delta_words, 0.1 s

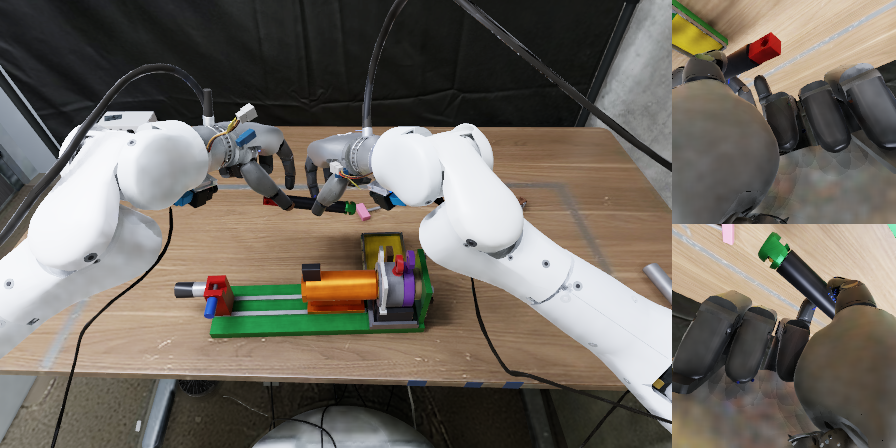R -40 439 439, -18 98 1, 8 3 -100, 18, tips -54 -151 226, -52 -177 225, -27 -140 130, -8 -146 121, 9 -152 116. L -84 412 432, 16 99 1, -10 0 100, 34, tips -61 150 219, -61 193 218, -28 152 127, -8 158 118, 9 162 111. Camera 642, -1 74 67, 100 2 0

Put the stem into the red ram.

R close 9t500501500i500500500 L left 4 up 26 away 3 tipaway 1 open 2t500501500m500500500r500500500
